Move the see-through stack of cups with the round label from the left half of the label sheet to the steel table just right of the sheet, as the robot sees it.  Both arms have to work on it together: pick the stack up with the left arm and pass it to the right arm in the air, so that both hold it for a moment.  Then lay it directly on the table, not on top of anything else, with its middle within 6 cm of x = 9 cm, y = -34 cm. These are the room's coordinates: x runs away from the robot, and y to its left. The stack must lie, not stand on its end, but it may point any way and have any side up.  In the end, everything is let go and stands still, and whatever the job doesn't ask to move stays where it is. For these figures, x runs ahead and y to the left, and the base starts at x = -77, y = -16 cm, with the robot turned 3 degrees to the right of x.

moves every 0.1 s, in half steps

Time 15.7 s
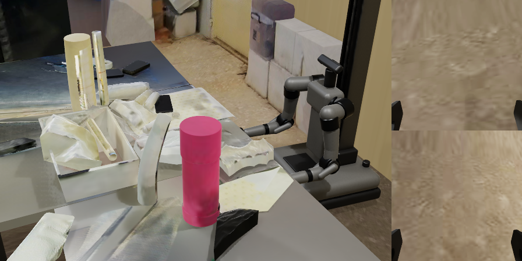C530 R514890848426566489468480593089e629837874 L558891716433567467473520594089e667836761

R500486500e500486500 L500486500e500486500 B500500501
R500474506e499472502 L501476503e502472501
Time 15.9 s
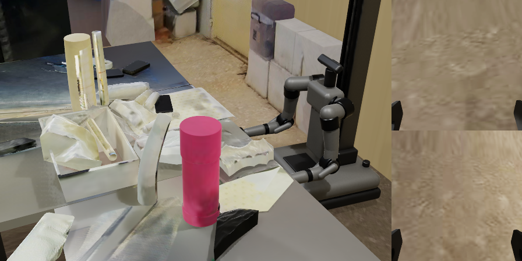C530 R514889848426566489468480593089e629836874 L558890716433567467473520594089e667835761

R500462506e499460502 L501464503e502462501
R501460504e500456500 L501460503e502458501
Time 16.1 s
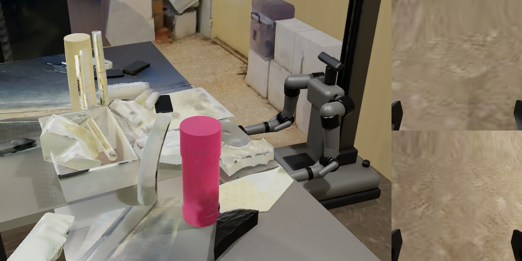C530 R514885848426566489468480593089e629833874 L558887716433567467473520594089e667832761

R499458504e500456500 L501460503e502456501
R501458504e500456500 L502460501e502456501
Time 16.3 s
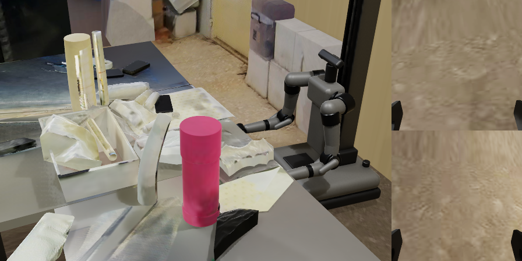C530 R514882848426566489468480593089e629829874 L558884716433567467473520594089e667829761

R501458504e500456500 L502460501e502458501
R500460506e500456500 L501460503e502458501
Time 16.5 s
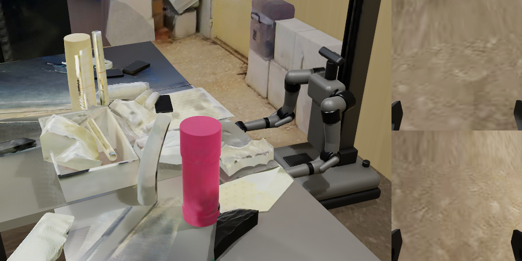C530 R514878848426566489468480593089e629825874 L558880716433567467473520594089e667825761

R500460506e500456500 L501460503e502458501
R500460506e499456502 L502460501e502458501
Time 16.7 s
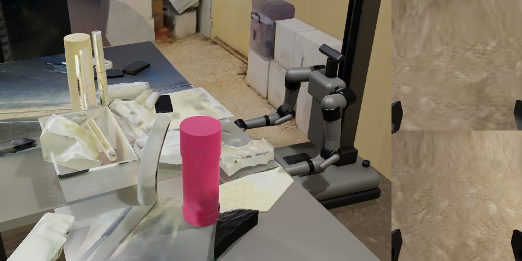C530 R514875848426566489468480593089e629822874 L558877716433567467473520594089e667822761

R501460504e499456502 L502460501e502458501
R501460504e500456500 L501460503e502458501
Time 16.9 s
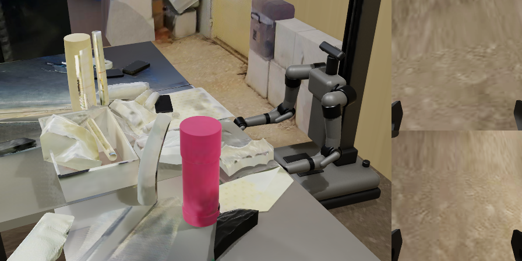C530 R514871848426566489468480593089e629818874 L558873716433567467473520594089e667818761

R499458504e500456500 L504460501e502458501
R501458504e500456500 L502460501e502458501
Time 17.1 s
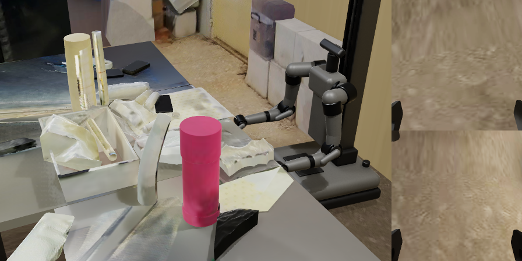C530 R514868848426566489468480593089e629815874 L558870716433567467473520594089e667815761

R500460506e500456500 L501460503e500456500
R501458504e500456500 L502460501e502456501
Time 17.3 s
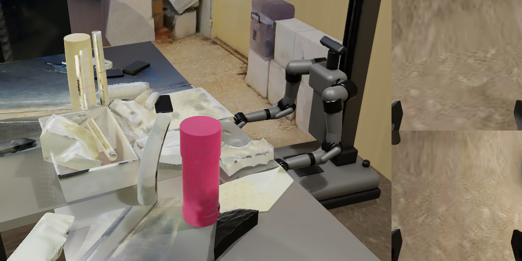C530 R514864848426566489468480593089e629811874 L558866716433567467473520594089e667811761

R501460504e499456502 L502460501e502458501
R500460506e499458502 L502460501e502458501
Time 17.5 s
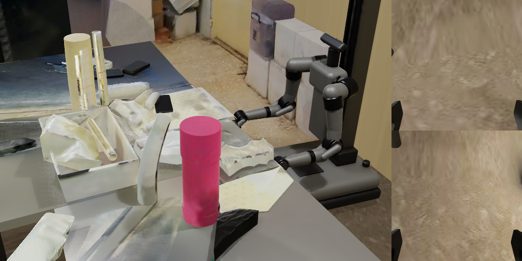C530 R514861848426566489468480593089e629808874 L558863716433567467473520594089e667808761

R501460504e500458500 L502460501e502458501
R501460504e500456500 L502460501e502458501
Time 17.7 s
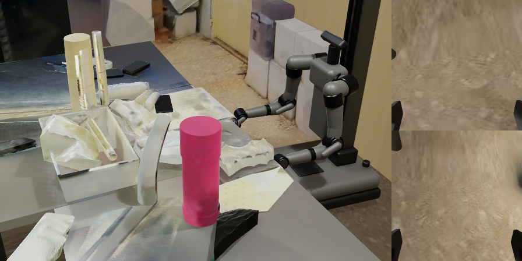C530 R514857848426566489468480593089e629805874 L558859716433567467473520594089e667804761

R501458504e500456500 L503460503e502456501
R501458504e500456500 L501460503e502456501
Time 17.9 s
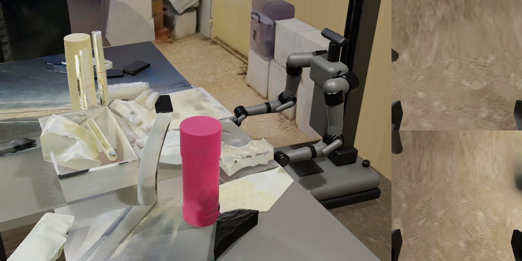C530 R514854848426566489468480593089e629801874 L558856716433567467473520594089e667801761

R500460506e500456500 L502458501e500456500
R500460506e499458502 L502458501e500458500
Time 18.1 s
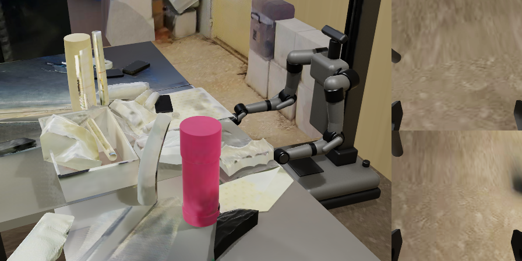C530 R514850848426566489468480593089e629797874 L558852716433567467473520594089e667797761

R500460506e499458502 L502458501e500458500
R500460506e500458500 L500458500e500458500
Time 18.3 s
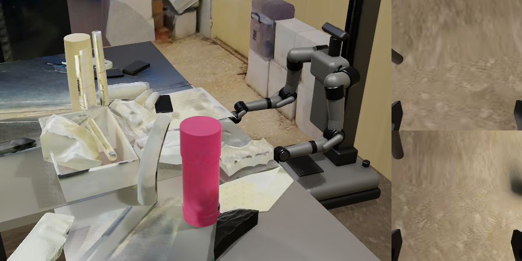C530 R514847848426566489468480593089e629794874 L558849716433567467473520594089e667794761

R501460504e500456500 L498456499e500456500
R501460504e500456500 L500456500e500456500
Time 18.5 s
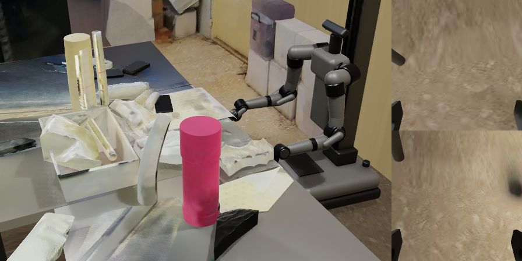C530 R514843848426566489468480593089e629790874 L558845716433567467473520594089e667790761

R500460506e499456502 L502458501e500458500
R500460506e499456502 L502458501e500458500
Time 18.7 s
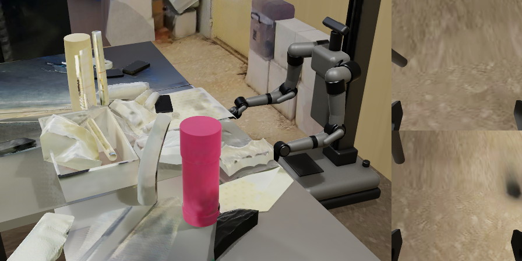C530 R514840848426566489468480593089e629787874 L558842716433567467473520594089e667787761

R501458504e500458500 L500458500e500458500
R501458504e500458500 L500458500e500456500
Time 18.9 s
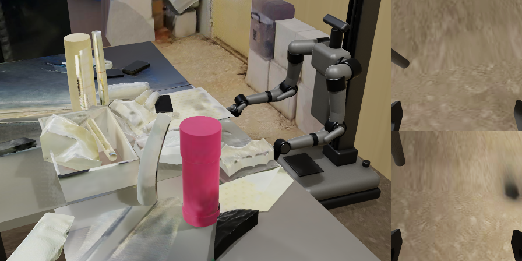C530 R514836848426566489468480593089e629783874 L558838716433567467473520594089e667783761

R501458504e500456500 L500458500e500456500
R501460504e500456500 L502458501e500456500
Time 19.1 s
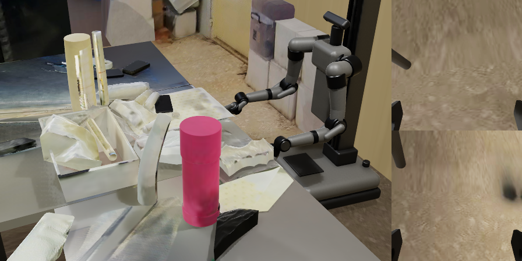C530 R514833848426566489468480593089e629780874 L558834716433567467473520594089e667780761

R500460506e500456500 L502458501e500458500
R500460506e499458502 L500458500e500458500
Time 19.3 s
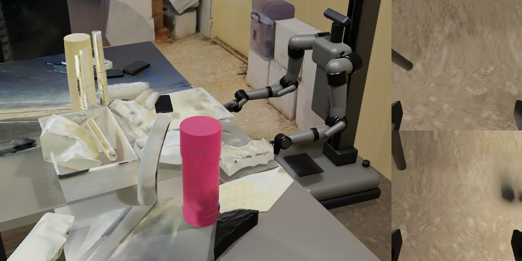C530 R514829848426566489468480593089e629776874 L558831716433567467473520594089e667776761

R501460504e499458502 L500458500e500458500
R500460506e500456500 L500458500e500458500
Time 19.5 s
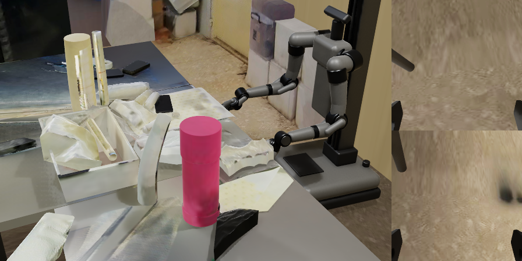C530 R514826848426566489468480593089e629773874 L558828716433567467473520594089e667773761

R501460504e500456500 L502458501e500456500
R501458504e500456500 L502458501e500456500
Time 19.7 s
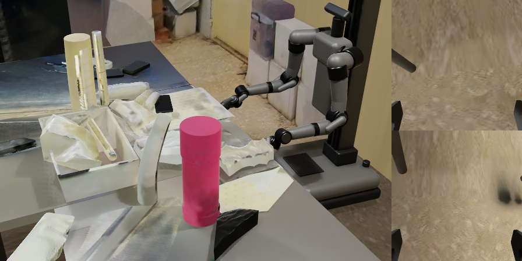C530 R514822848426566489468480593089e629769874 L558824716433567467473520594089e667769761

R500458506e500456500 L500458500e500456500
R500460506e499458502 L500458500e500458500
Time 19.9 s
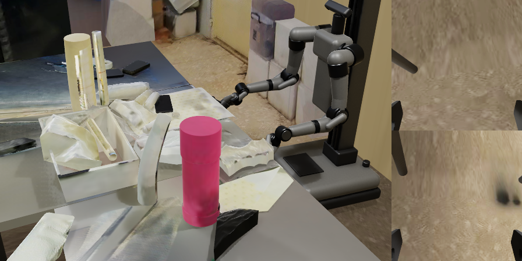C530 R514819848426566489468480593089e629766874 L558821716433567467473520594089e667766761

R501460504e499458502 L500458500e500458500
R500460506e500456500 L502460501e500458500
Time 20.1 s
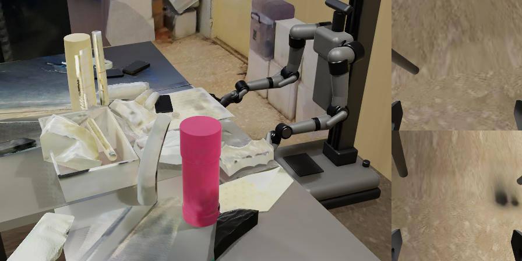C530 R514815848426566489468480593089e629763874 L558817716433567467473520594089e667762761

R501460504e500456500 L500458500e500456500
R501460504e500456500 L500458500e500456500
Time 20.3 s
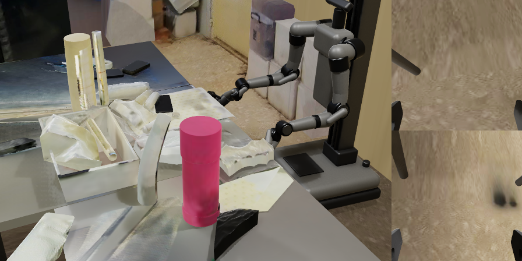C530 R514812848426566489468480593089e629759874 L558814716433567467473520594089e667759761

R500458506e500456500 L502458501e500458500
R500458506e500456500 L503458499e502458501
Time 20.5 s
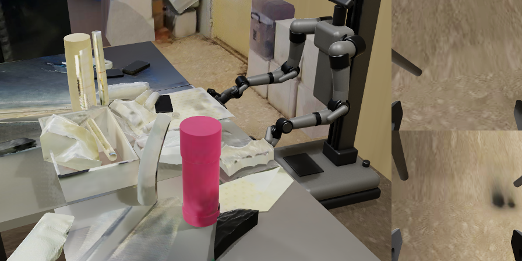C530 R514808848426566489468480593089e629755874 L558810716433567467473520594089e667755761

R501460504e499456502 L503458499e500456500
R501460504e499456502 L500458500e500456500
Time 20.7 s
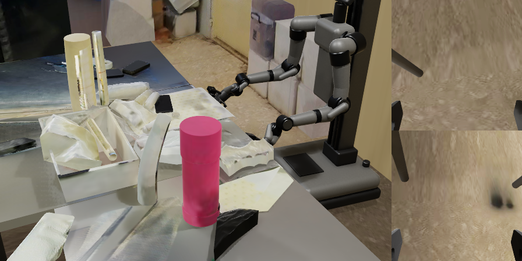C530 R514805848426566489468480593089e629752874 L558806716433567467473520594089e667752761

R500460506e500458500 L500458500e500458500
R501460504e500458500 L500458500e500458500
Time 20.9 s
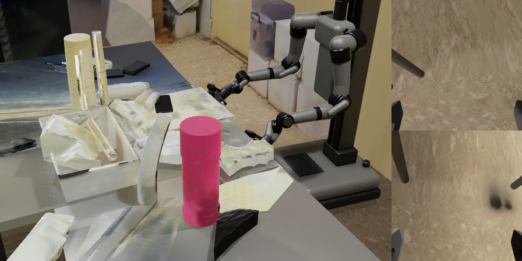C530 R514801848426566489468480593089e629748874 L558803716433567467473520594089e667748761

R501460504e500456500 L502458501e500458500
R500460506e500456500 L502458501e500456500
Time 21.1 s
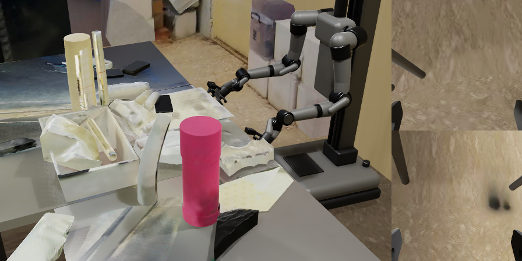C530 R514798848426566489468480593089e629745874 L558800716433567467473520594089e667745761

R500460506e500456500 L500458500e500456500
R501458504e499456502 L500458500e500456500
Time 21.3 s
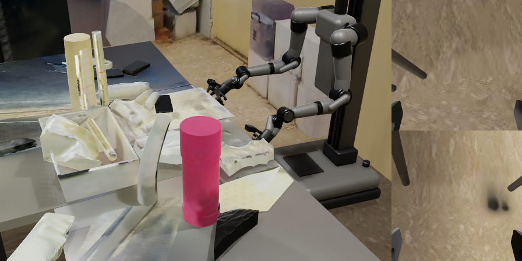C530 R514794848426566489468480593089e629741874 L558796716433567467473520594089e667741761

R501460504e499458502 L500458500e500458500
R500472506e500470500 L500470500e500470500
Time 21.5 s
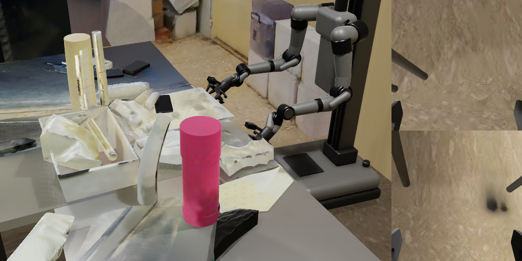C530 R514791848426566489468480593089e629738874 L558793716433567467473520594089e667738761

R501486504e500484500 L502484501e500484500
R501496504e500492500 L502494501e500492500
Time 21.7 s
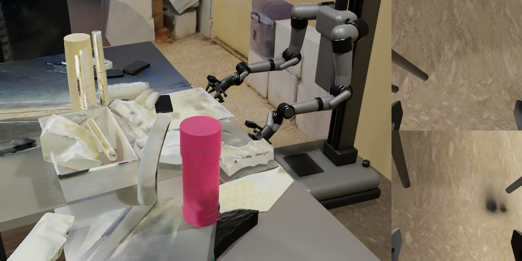C530 R514790848426566488468480593089e629737874 L558791716433567467473520594089e667737761

R501500504e500494500 Le500494500
R501500504e500496500 Le499496502
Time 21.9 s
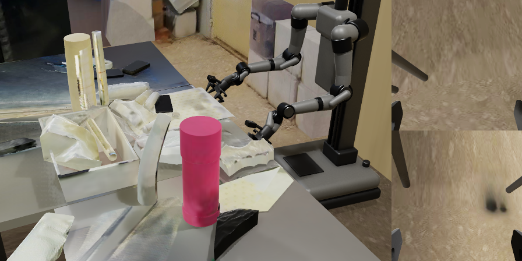C530 R514790848426566488468480593089e629737874 L558791716433567467473520594089e667737761

R501502504e500496500 Le499496502
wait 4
R507478492498492499472 L505472504500496500472
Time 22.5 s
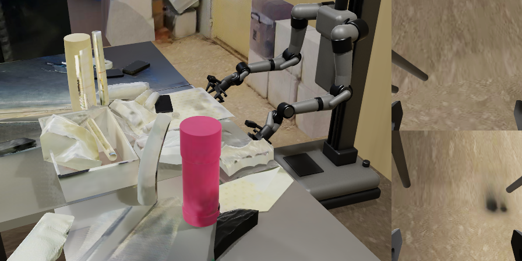C530 R515789848426566488468481593083e629737875 L558790717433567467473520594083e667737761

R512458483498484499472 L510444508501494503472
R520434471496474499484 L515412511503490505484
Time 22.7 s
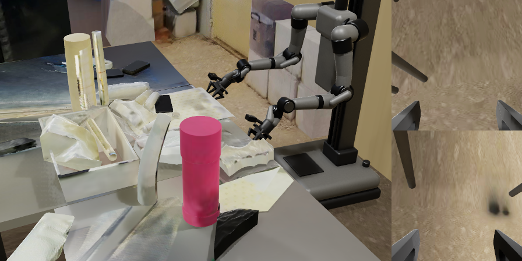C530 R516784846427566483462482591060e630737878 L559783718433566466471518594060e669738762

R527424463495468496500 L527404507503486503500
R532418460495464496500 L526396511503484505500
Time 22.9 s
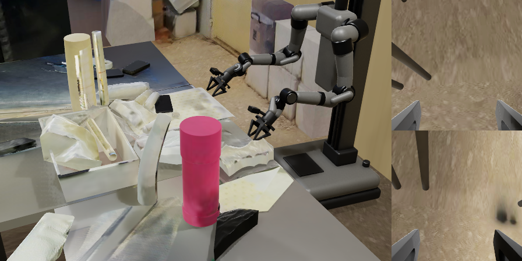C530 R518775841430566473452484586060e631735883 L561772719434565463466517592060e670739763

R532416460495462496500 L521396513504484506500e492512544
R533412458493462496500 L514400515504484506500e475510549
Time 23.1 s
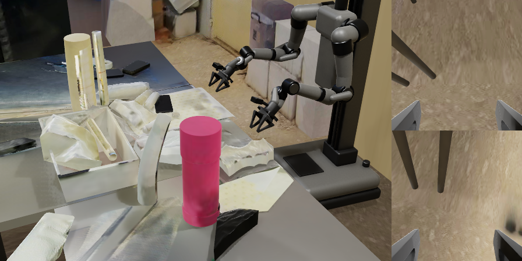C530 R522767837436566462440487579060e630733889 L564761720435565460461516590060e669740767

R528410459495462496500 L510402514506484506500
R522402459494462498500 L503406509506484506500
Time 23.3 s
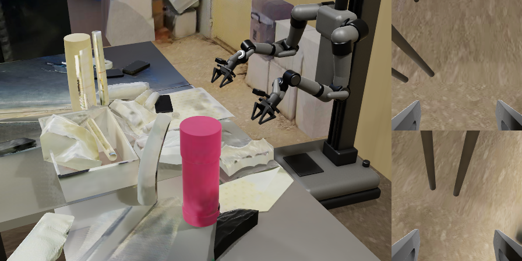C530 R526759832443566452430490571060e628729894 L565753722437566459456513589060e666740770

R520400458494460498500 L499406502504484508500
R521402456494460498500 L489406503501484509500
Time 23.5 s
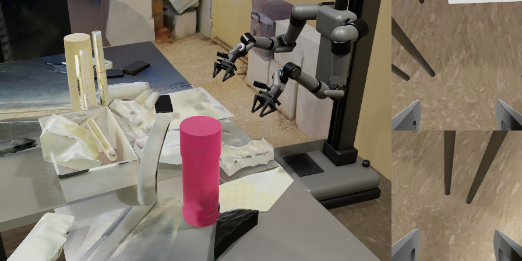C530 R528749827451565442420493560060e624725897 L565744723437565457451511587060e661740773

R521402456496462499500 L485414499501482509500e432480541
R521404456494462498500 L478426497504482508500e426476545
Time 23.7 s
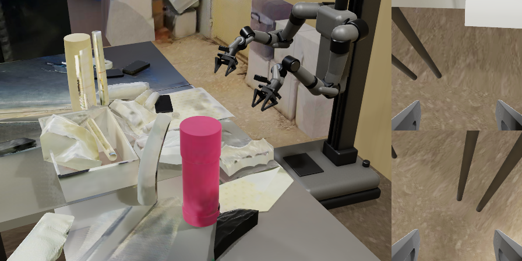C530 R531740823460565435413495549060e620720900 L565736721440563451444510582060e655738776

R519404456494462498500 L467432504508486509500
R515416461494466498500 L464444501504488508500
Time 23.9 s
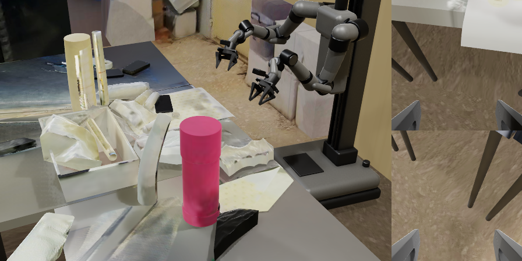C530 R532731819469563429407497538060e616714901 L561730722440562450440506580060e648735780

R513422462496468501500 L468460496503488505500
R512442470496474499500 L473472493503490503500
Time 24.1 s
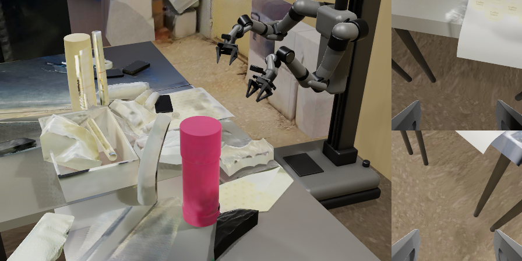C530 R534724815476562425404497528060e612710901 L558727722441563449438504578060e643732782

R512444470497474497500 L468474489503490505500e451466534
R509442472496476499500 L465478486501488504500e449462540
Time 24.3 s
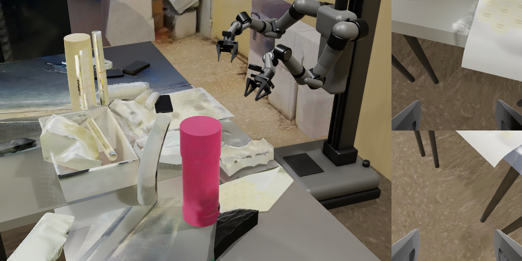C530 R535719812484561423402499520060e610706901 L556725720443562446434504575060e639729785

R507444473496478499500 L460482499504492506500
R506462481498484499500 L471484499503494503500
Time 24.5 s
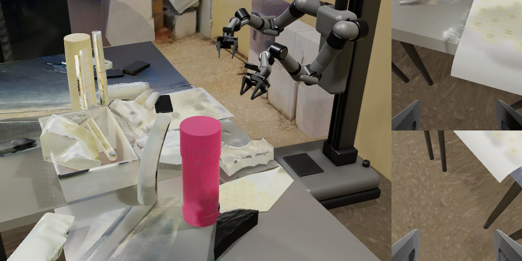C530 R536714809489560421401499513060e607703900 L552724720443562447433501574060e635726787

R505472485498486499500 L480488491499494502500
R507474485499486497500 L480494491499496502500
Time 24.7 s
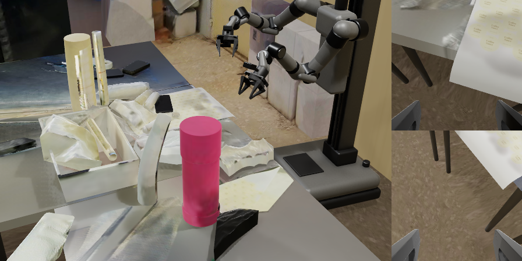C530 R536712808492560421400499509060e606701900 L550723719443562446432501573060e633725788

R504474489499490497500 L482496492500496500500e476474522
R504476489498490499500 L484494492500494500500e477474524
